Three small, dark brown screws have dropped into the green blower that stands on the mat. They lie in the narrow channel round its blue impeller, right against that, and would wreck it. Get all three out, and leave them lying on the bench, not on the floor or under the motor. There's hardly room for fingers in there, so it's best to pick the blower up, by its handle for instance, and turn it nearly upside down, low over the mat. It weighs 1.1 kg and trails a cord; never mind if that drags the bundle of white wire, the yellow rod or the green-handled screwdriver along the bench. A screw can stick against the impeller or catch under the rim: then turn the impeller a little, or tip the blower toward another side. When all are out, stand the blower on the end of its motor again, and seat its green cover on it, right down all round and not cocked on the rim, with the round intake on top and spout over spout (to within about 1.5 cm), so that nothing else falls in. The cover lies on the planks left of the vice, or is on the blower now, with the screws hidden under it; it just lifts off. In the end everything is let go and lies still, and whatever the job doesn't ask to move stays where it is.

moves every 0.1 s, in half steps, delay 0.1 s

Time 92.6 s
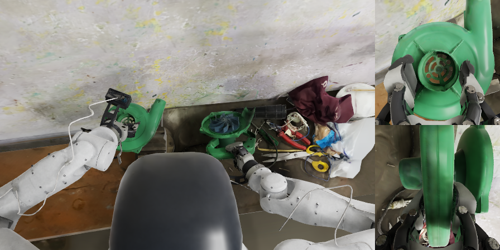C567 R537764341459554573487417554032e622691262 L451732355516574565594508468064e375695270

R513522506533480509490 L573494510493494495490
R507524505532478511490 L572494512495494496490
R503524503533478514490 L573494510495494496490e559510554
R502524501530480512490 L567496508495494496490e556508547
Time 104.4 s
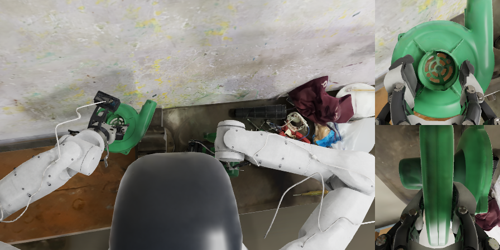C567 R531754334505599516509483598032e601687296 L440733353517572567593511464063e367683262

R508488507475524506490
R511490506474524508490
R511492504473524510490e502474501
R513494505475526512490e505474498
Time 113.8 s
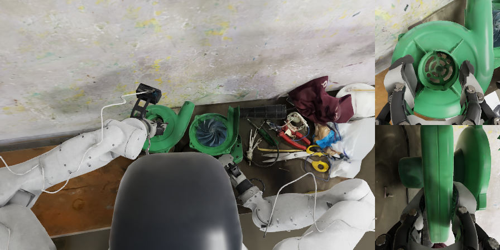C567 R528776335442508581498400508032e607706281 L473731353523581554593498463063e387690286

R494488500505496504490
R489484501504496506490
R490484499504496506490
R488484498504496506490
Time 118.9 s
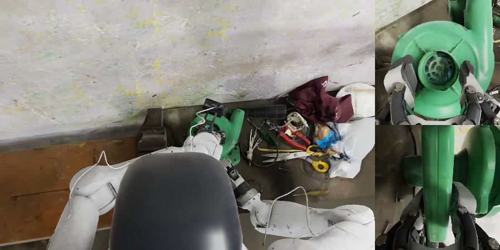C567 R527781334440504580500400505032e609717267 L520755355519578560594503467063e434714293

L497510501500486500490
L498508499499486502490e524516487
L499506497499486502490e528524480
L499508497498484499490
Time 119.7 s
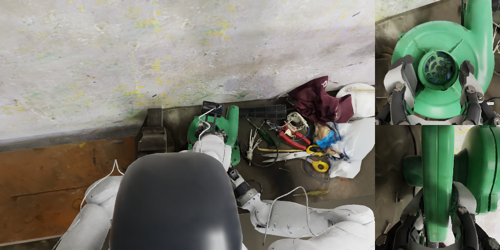C567 R527781334440504580500400505032e609717267 L519757356506578563599504485063e443721287

L501508496496492499490
L501506496e513508488
L501504496e508508490
L501504496
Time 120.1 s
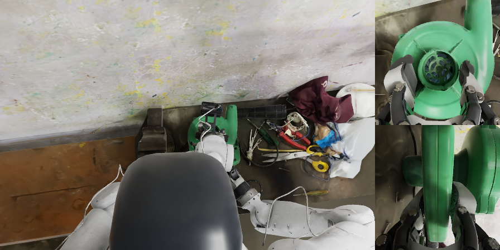C567 R527781334440504580500400505032e609717267 L519757356504578563599503490063e447724283

L501504496
L501504496
L501504496
L501504496
L499504496
L499504496
L501504496
L501504496
L501504498
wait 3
L501502498500500500514
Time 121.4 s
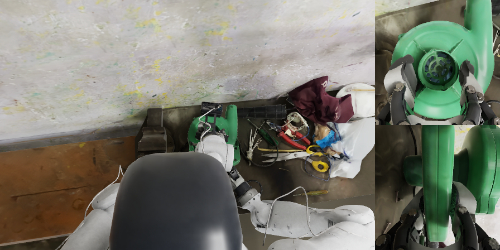C567 R527781334440504580500400505032e609717267 L519758356504578562599503490063e447724283

L501502498500500500510
R501502498498500499514 L501500498500500500519
R501506496496500499510 L497496503502500501512e520518473
R499506496494500498517e505502485 L486466504508500501515e511526468
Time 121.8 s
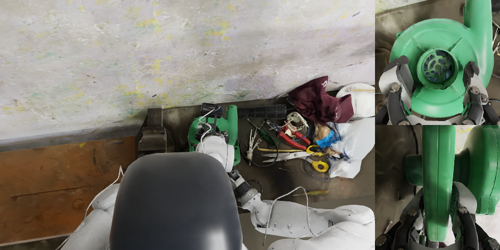C567 R528783334441507580498400507037e609717267 L520758355504578562599503490079e447725282

R491492497497498501510e505504485 L480444497514498496509
R492488499501500503507 L482444502516500497505
R491488501501500503509 L467454497515500499511e508540439
R489488501499498502507 L451458489516500497510e494546432
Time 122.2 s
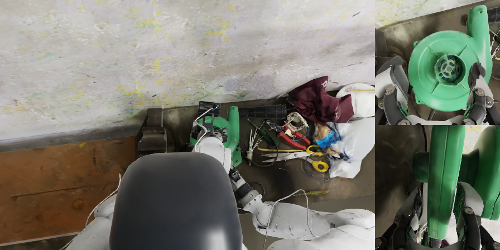C567 R529786333441511580495401510051e610717264 L516749355504572569599504490092e448730276

R489486501499498504505 L446462485517498495507
R499484489 L438462489520498496512
R509482475 L436458488520500498511e469534443
R516486467e517492470 L434458488520500498507e479534431
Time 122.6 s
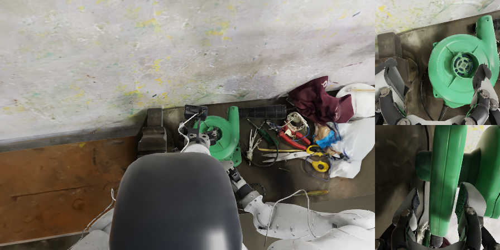C567 R530786331442513580494401512057e611716263 L506741352506563577599503490106e443737266

R517486464e518490466 L435464486518498496512
R519482462 L431462487520498498511
R519482462 L432460487521500501508e465520441
R522474461499500510506 L458474494513500500500e497514448
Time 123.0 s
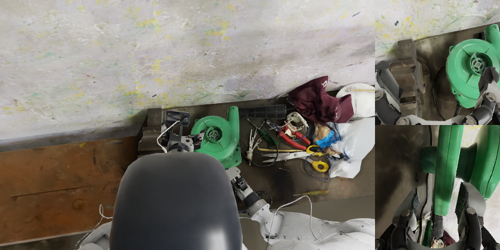C567 R535785324442513580494401512057e615713258 L494733350507552585599503490119e437741256

R523466457492500516506 L482496496
R510472472495500513500 L495496502
R502466482492500518512e514480479 L494494504
R501456484490502524511e516476478 L494494504e523502476
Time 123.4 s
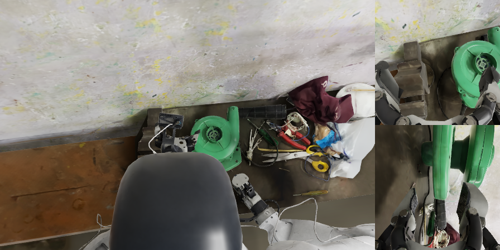C567 R541783317442514580501402518064e618708255 L490732349507550586599502490120e437743250

R505452485490502524508 L495494502e529504472
R499468491497500516500
R498470495498500512512
R498470495497500514511
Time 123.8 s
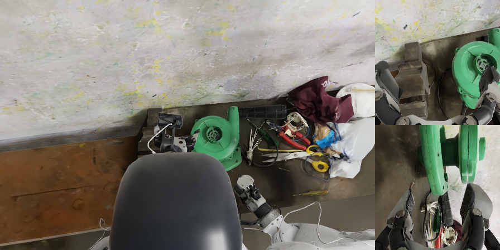C567 R543778314441514580511404526074e621704252 L490731349507550586600503491120e440743247

R498468493497500514507 Le522500480
R497470497500500513500 Le524500479
R494472498501500511500
R494474500501500511500e505494487
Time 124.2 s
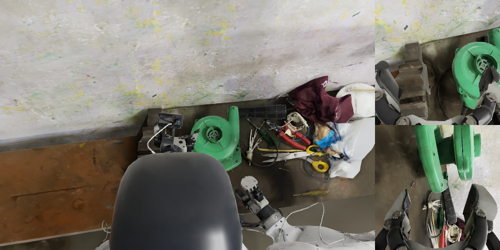C567 R544776312441514580517406530083e622701251 L490731349507550587600503491120e442744245

R494472500501500511500e503494484
R496474499499502510500
R494478498499500508500
R493480502504500506500 Le512500489
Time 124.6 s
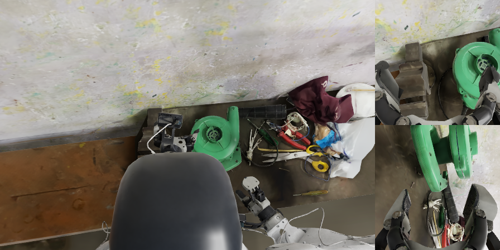C567 R545774311441515580521408532083e622699249 L490731349507550587600503491120e443744245

R492482504505500504500 Le510500491
R492484506504500506500
R490484505504498506500
R492484506505498504500
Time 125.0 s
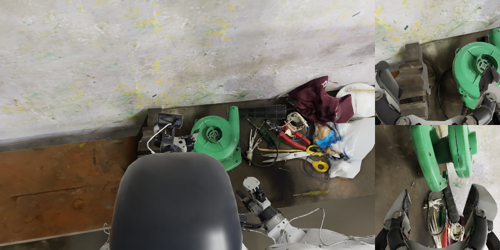C567 R545774311441514580522408532083e623699249 L490731349507550587600503491120e444743244

R494488506
R494490504
R497494503
hold
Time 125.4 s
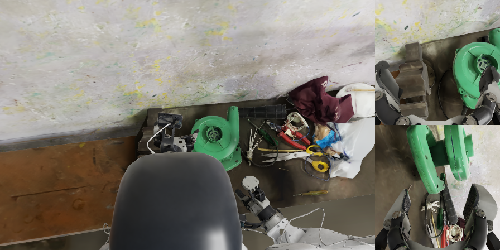C567 R544772311441512580523408531083e623699249 L490731349507550587600503491120e444743244

hold
hold
hold
hold
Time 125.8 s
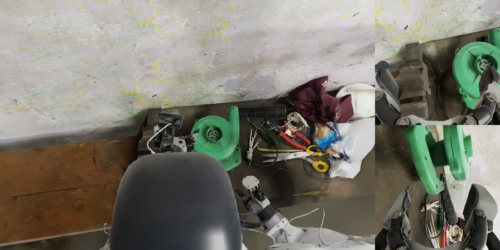C567 R544772311441512580523408531083e623699249 L490731349507550587600503491120e444743243

hold
hold
hold
hold
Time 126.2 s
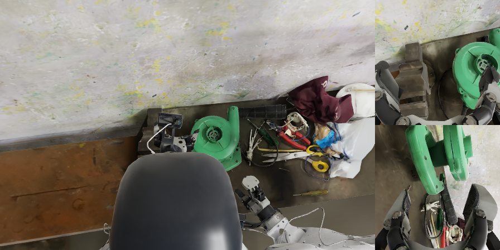C567 R544772311441512580523408531083e623699249 L490731349507550587600503491120e444743243

hold
hold
hold
hold
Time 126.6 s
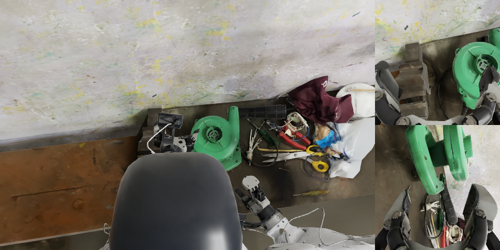C567 R544772312441512580523408531083e623699249 L490731349507550587600503491120e444743243

done
